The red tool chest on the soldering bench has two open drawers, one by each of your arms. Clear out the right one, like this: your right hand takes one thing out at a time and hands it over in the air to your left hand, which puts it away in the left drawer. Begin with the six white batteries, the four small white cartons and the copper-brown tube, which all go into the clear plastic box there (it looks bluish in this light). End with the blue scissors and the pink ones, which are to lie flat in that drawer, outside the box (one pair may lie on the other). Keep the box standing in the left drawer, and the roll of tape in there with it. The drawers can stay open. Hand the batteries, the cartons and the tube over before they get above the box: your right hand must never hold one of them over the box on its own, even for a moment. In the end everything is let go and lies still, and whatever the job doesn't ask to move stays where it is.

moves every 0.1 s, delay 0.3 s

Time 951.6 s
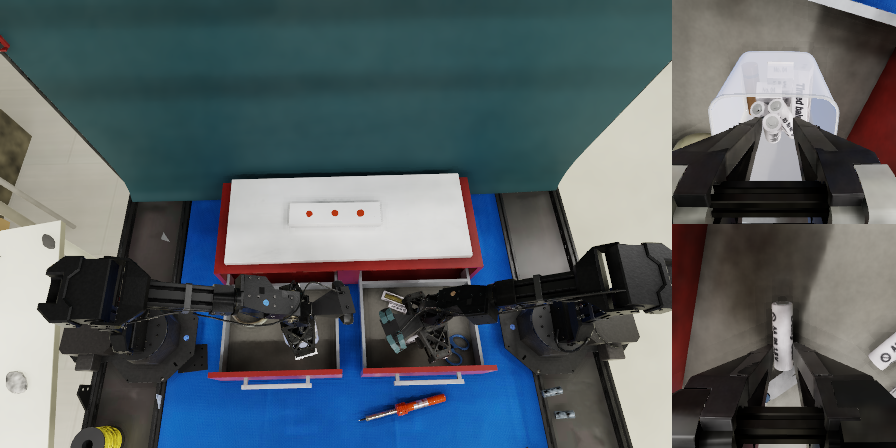C566 R548750286485597483468512594013 L479736290500600499528499404021

R500500500500500500504
hold
hold
R499492500 L500489500
R499484500 L500479500
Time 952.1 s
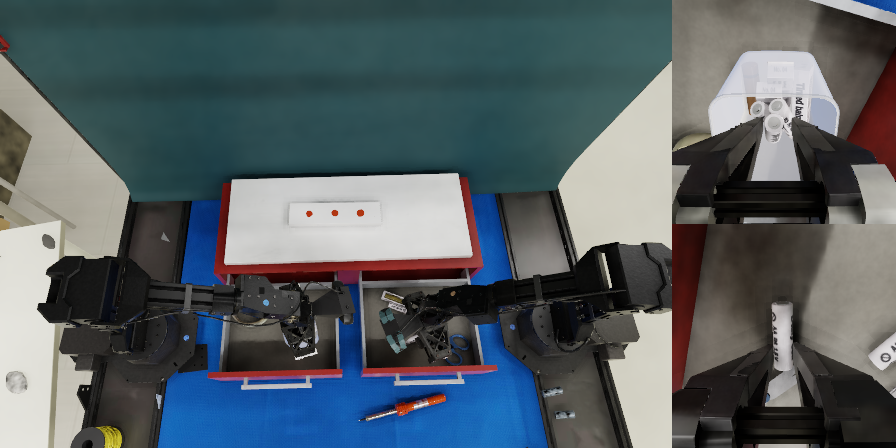C566 R548750286485597483468512594013 L479736290500600499528499404020

R494470501500502503500 L506465499500501495500
R488459502501503507500 L514455499500502489500
R480456503502505512500 L521457499501504483500
R476458503502506516500 L525465498501506480500
R473461504502507518500 L528472498502506478500
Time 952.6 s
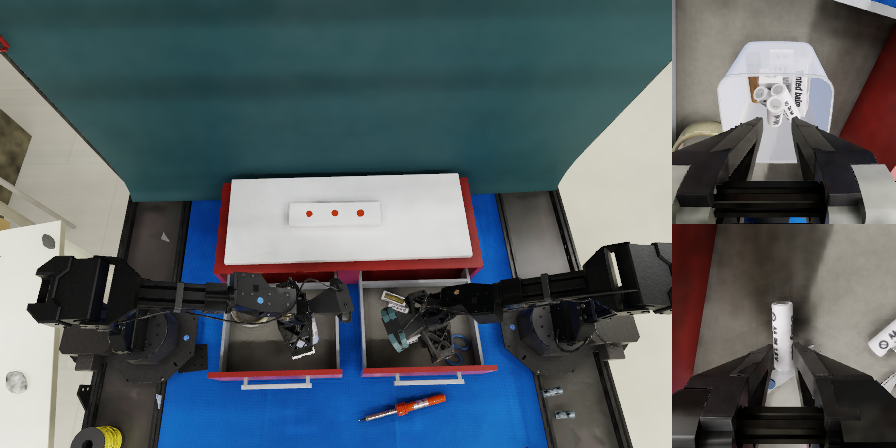C566 R548745286484597483469512594013 L479729290502600499528499404020

R472463505502507519500 L528475498502506477500
R472464504502507519500 L526478497502506477500
R471464504501507519500 L525479495502506477500
R471464503501507519500 L526480495502506478500
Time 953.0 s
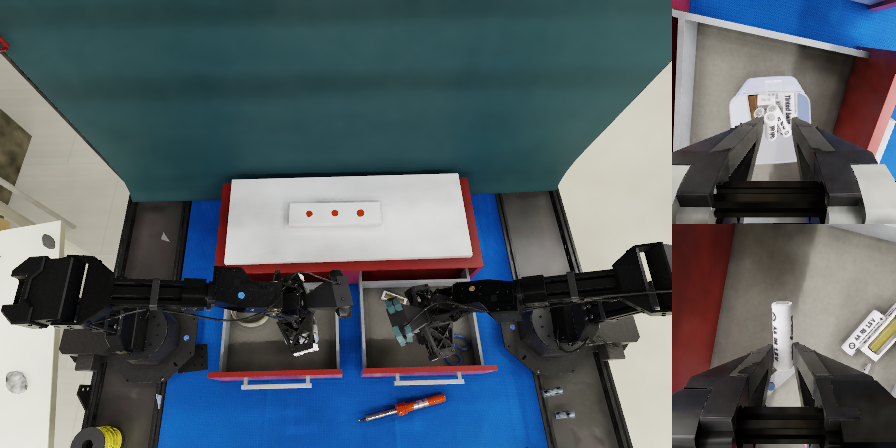C566 R542733287468594486475506597013 L487718291525597501522495403020

R471463505501508519500 L525480495503506478500
R472463504500508520500 L525480495503505478500
R472462504500507520500 L525480495503505478500
R472463504500507520500 L526479496504505478500
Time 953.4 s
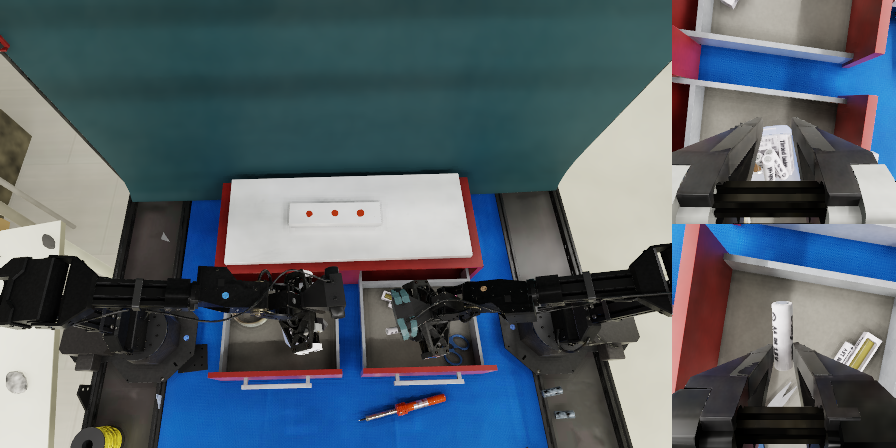C566 R534723287448585490483501598013 L496710291550586502514494401020

R472462504500507520500 L525479496504505477500
R472462504499507520500 L525478495504504477500
R472460504499506520500 L525479495504504477500
R480470503500504514500 L517486495503503485500
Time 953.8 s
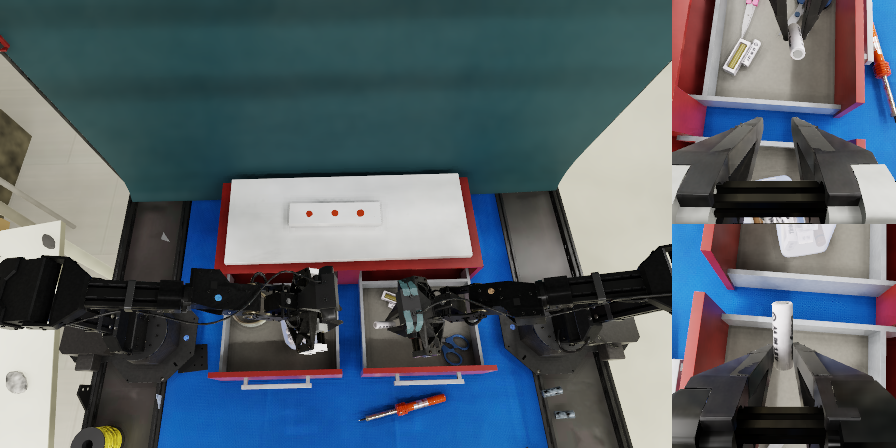C566 R526714288431572495492500600013 L504703291571570503508496400020

R488480501501501508500 L509495496502502493500
R493488500501500504500 L503502496
R494489501501500503500 L502504496
R494489501500500503500 L503504496
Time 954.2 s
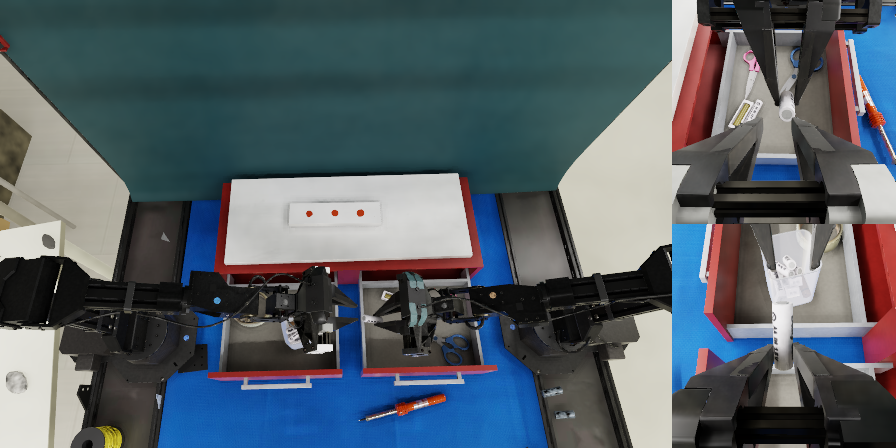C566 R520706289420560499499501600013 L511696291585552503504500400020

R494489501500500503500 L503503496
R496492500 L502504497
R498495502 L502502498
R499498501
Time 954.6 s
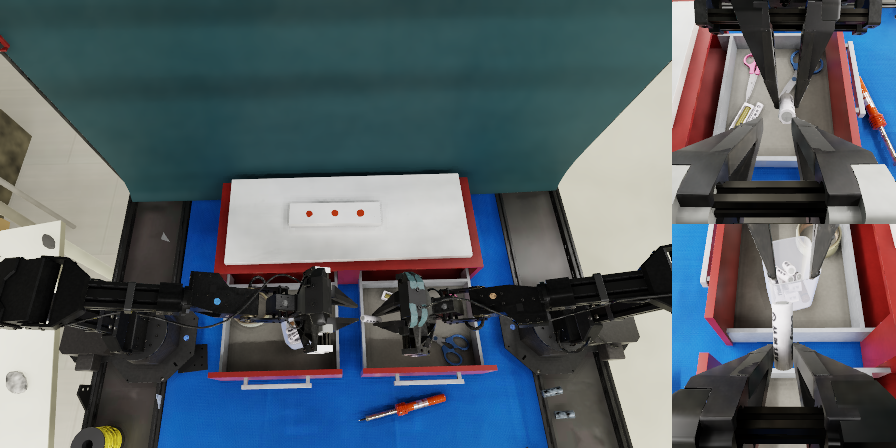C566 R519704289419559499499500600013 L511697290586551503503501400020

hold
hold
L501498500
L501498500
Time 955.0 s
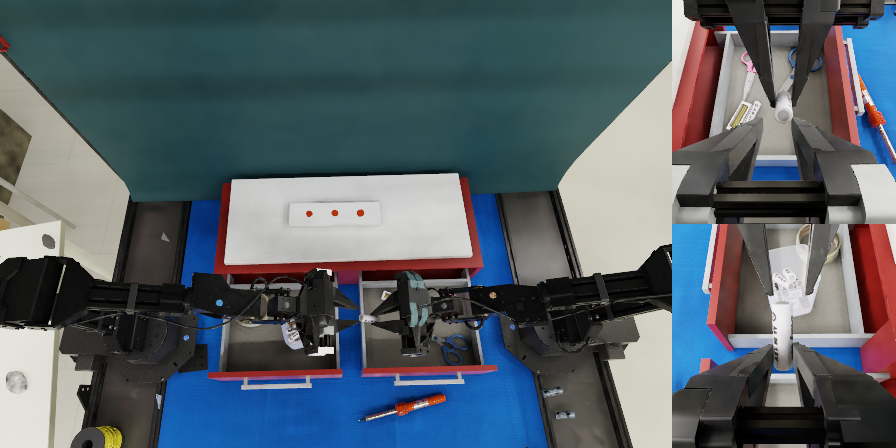C566 R518703289418558499499500600013 L511698290585552503503501400020

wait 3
L500497501
hold
L502500499500500500506
L504502497500500500506
L504504497
L505505497
L506504498
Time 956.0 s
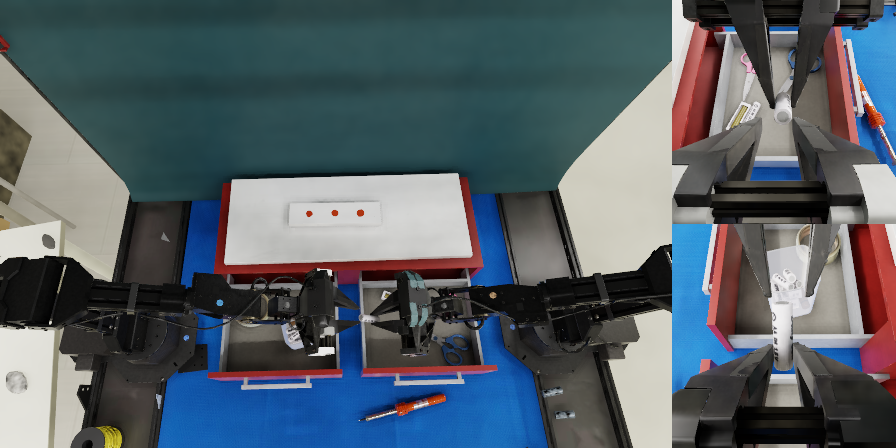C566 R518703289418558499499500600013 L512698290586552503503501400023

L506504499
L506504499
L507504499
L506504499
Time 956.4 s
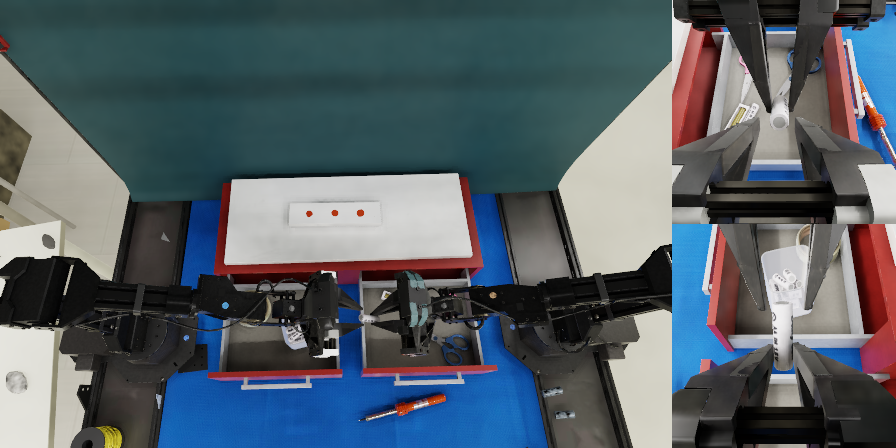C566 R518703289418558499499500600013 L514699289585552503503501400025

L503502499
L502501499
hold
hold
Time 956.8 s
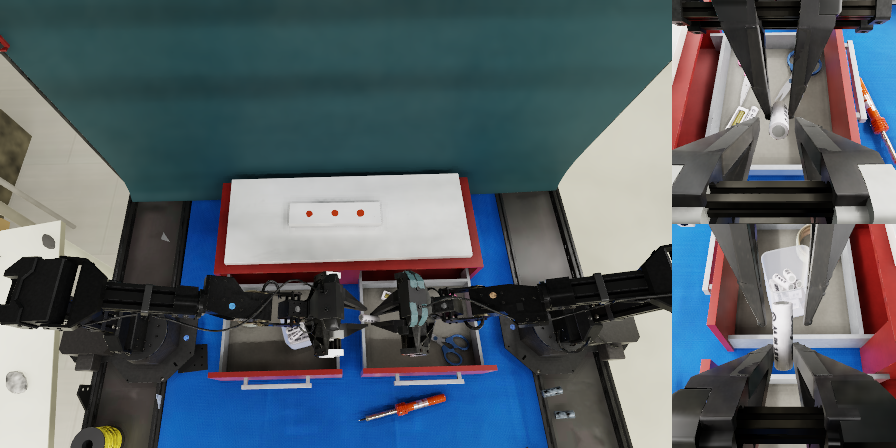C566 R518703289418558499499500600013 L516700289585552503503501400025

hold
hold
hold
hold
L500500500500501500484
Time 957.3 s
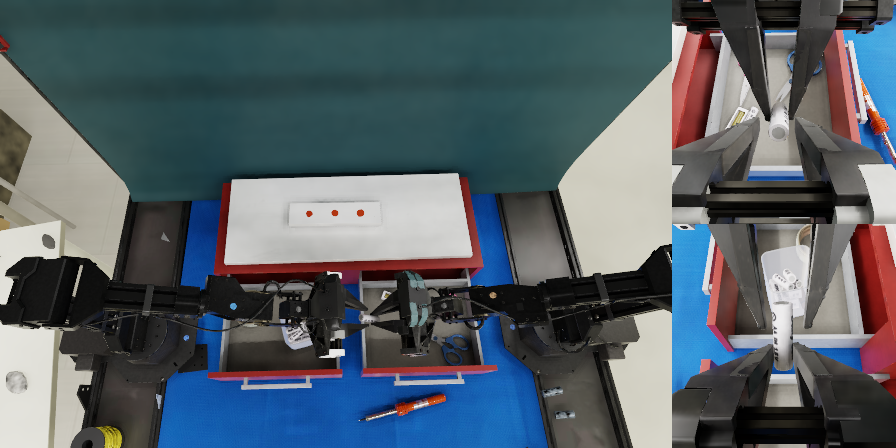C566 R518703289418558499499500600013 L516700289585552503503501400025

L500500500499501500484
L500500500499500500490
hold
hold
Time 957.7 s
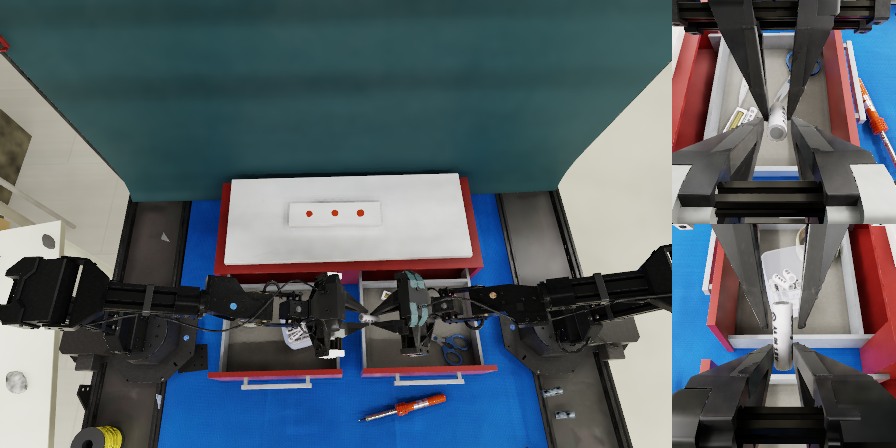C566 R518703289418558499499500600013 L516700289585552502502501400017

hold
L500500501500500500504
hold
hold
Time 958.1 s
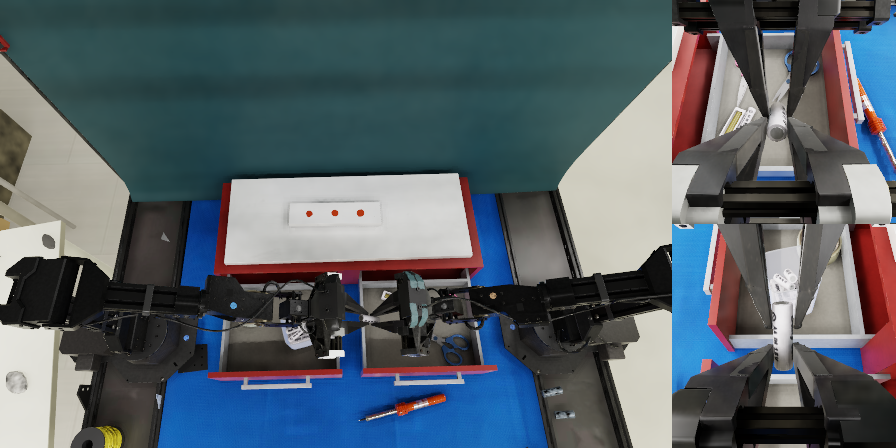C566 R518703289418558499499500600013 L516700289585552502502500400014

hold
hold
hold
hold
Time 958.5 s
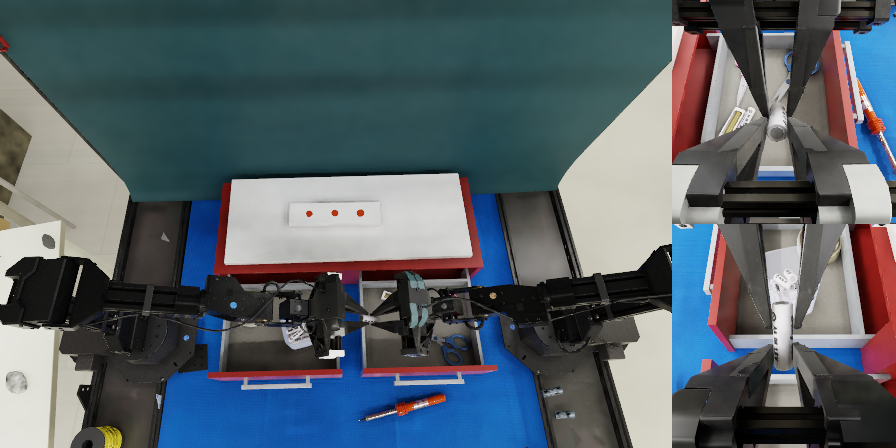C566 R518703289418558499499500600013 L516700289585552502502500400014

hold
R500500501500500500540
R500500501500500500540
R500500501500500500537
R500500499500500500517
R500499499500500501506
hold
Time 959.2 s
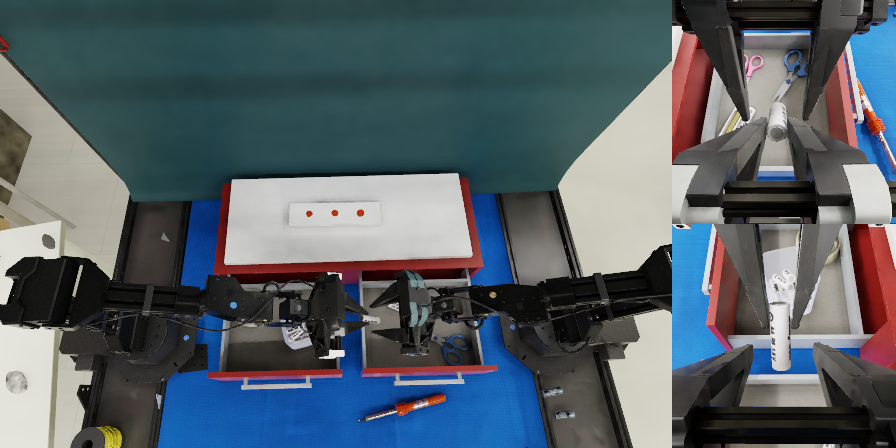C566 R518703289418558499499500600050 L516700289585552502502500400014

hold
R501502499
R506505500501499498500 L495498500
R510508500502499497500 L490496501500500502500
